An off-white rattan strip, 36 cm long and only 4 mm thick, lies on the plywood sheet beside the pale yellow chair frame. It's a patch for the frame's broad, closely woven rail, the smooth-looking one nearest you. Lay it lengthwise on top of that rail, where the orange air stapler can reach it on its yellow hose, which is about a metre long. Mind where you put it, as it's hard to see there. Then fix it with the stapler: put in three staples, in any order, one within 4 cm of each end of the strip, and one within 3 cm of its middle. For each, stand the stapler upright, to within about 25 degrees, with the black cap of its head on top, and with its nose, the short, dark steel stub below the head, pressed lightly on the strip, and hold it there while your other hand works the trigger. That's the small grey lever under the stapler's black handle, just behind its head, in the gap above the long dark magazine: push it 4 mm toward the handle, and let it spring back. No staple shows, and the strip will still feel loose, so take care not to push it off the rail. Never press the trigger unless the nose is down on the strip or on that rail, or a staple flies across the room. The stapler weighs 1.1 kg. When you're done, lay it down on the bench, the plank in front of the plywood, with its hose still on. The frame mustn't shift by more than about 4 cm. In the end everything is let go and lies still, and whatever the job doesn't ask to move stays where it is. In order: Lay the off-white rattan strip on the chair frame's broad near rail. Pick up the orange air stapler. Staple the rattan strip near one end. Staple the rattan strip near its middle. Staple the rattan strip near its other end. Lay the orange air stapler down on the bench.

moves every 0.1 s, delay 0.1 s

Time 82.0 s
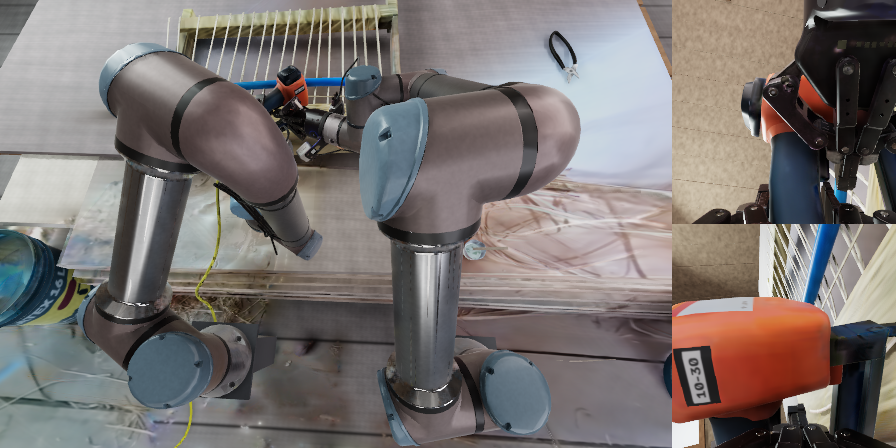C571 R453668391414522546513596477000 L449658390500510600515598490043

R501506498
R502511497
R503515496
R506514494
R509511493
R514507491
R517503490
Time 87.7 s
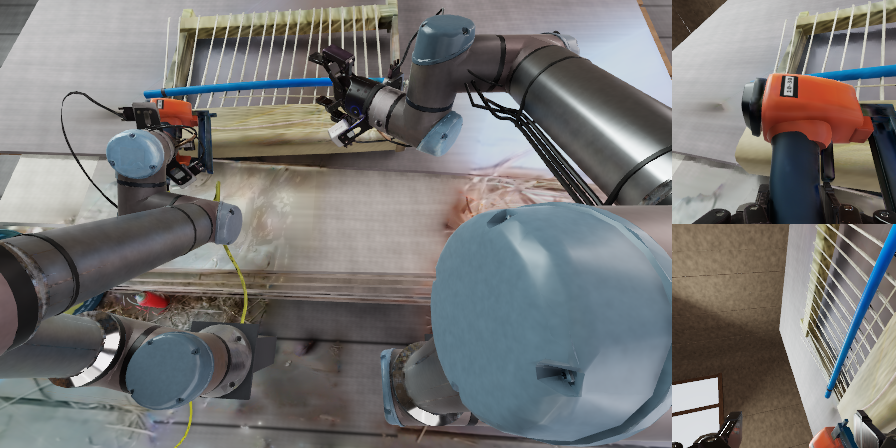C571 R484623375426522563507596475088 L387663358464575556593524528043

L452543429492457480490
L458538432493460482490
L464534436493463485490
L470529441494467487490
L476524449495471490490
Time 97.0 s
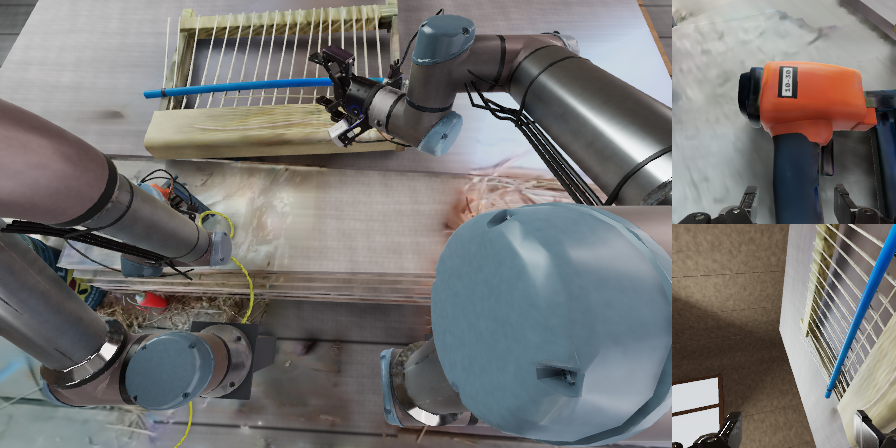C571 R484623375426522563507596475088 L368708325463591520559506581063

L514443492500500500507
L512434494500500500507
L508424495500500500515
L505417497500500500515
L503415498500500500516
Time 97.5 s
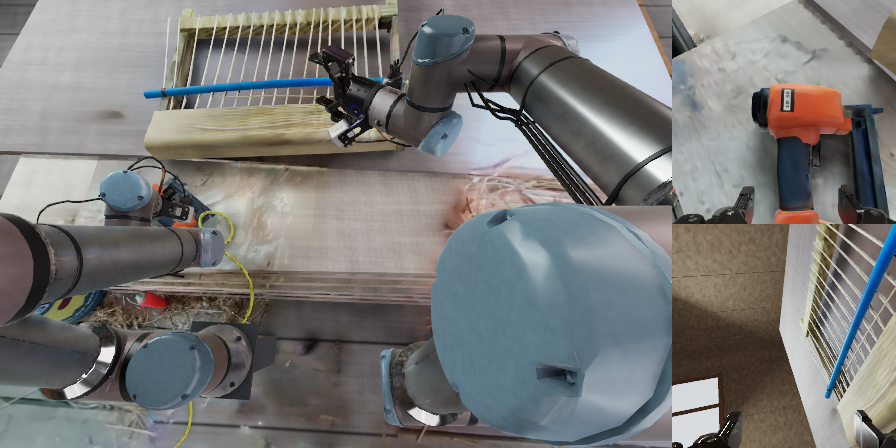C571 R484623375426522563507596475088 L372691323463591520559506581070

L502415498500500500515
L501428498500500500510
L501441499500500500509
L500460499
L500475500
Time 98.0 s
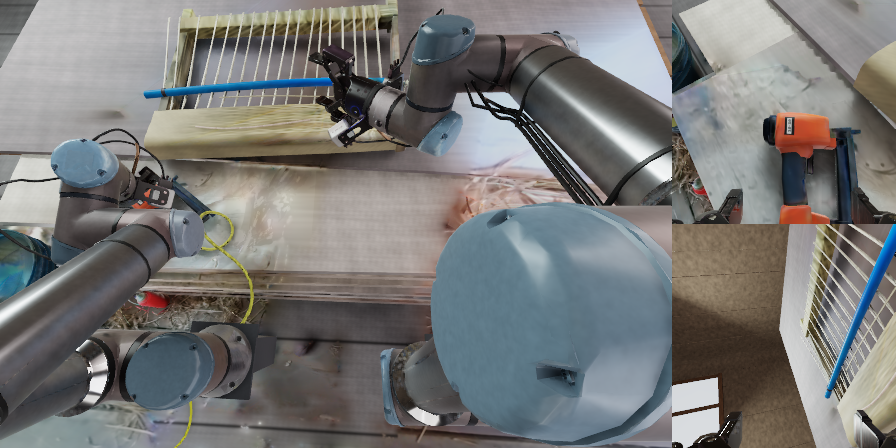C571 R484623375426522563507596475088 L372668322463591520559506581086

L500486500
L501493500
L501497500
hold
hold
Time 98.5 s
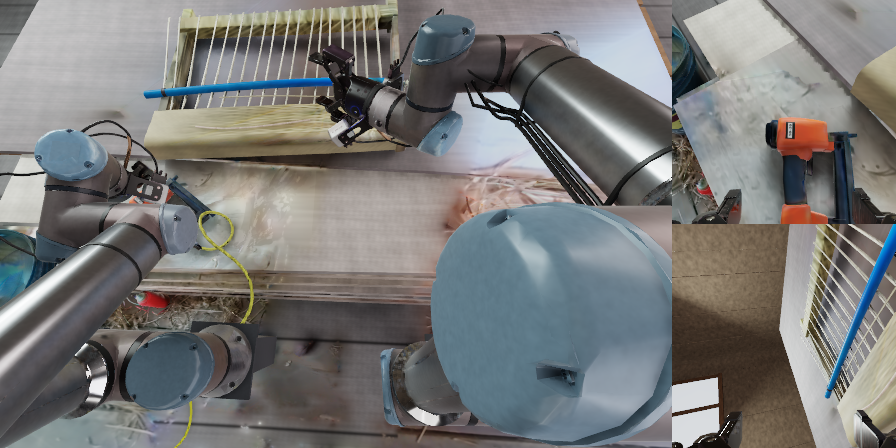C571 R484623375426522563507596475088 L372663322463591520559506581087

hold
hold
hold
hold
hold
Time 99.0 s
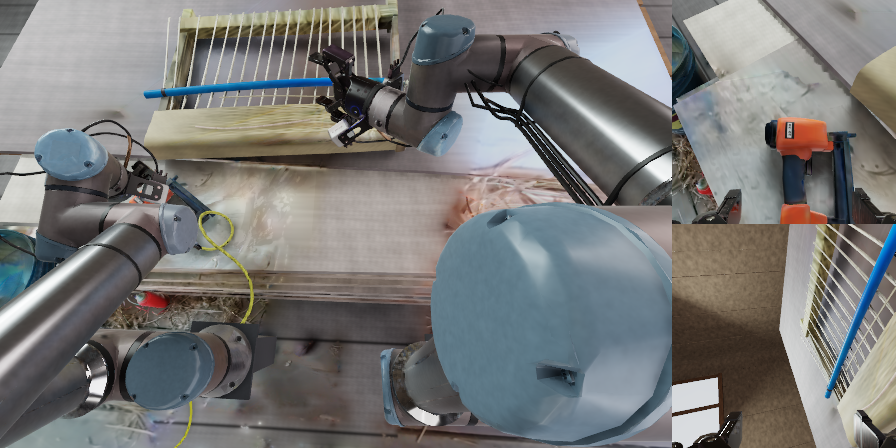C571 R484623375426522563507596475088 L373663322463591520559506581087

hold
hold
hold
hold
hold
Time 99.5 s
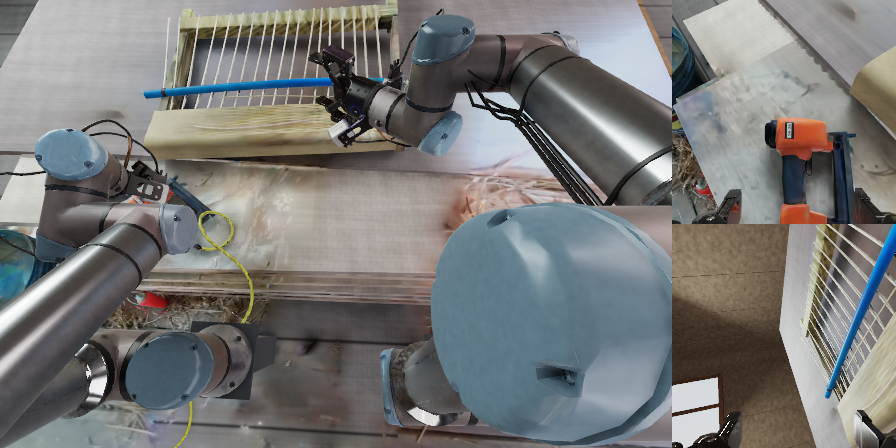C571 R484623375426522563507596475088 L373663322463591520559506581087

hold
hold
hold
hold
hold
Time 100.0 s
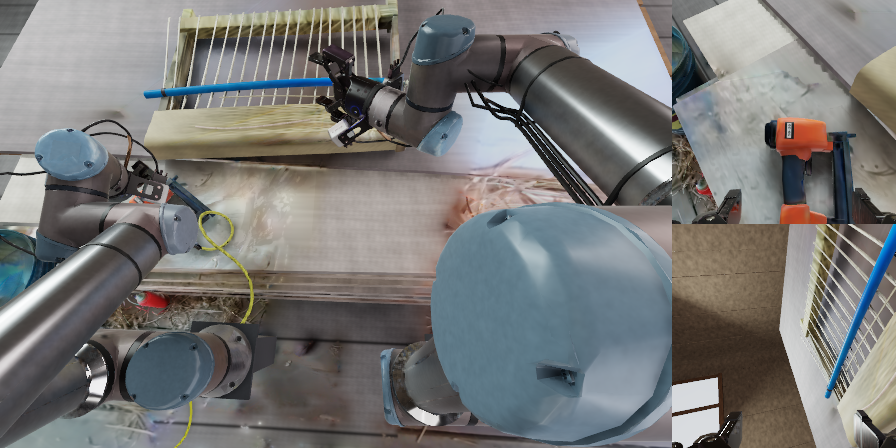C571 R484623375426522563507596475088 L373663323463591520559506581087

done
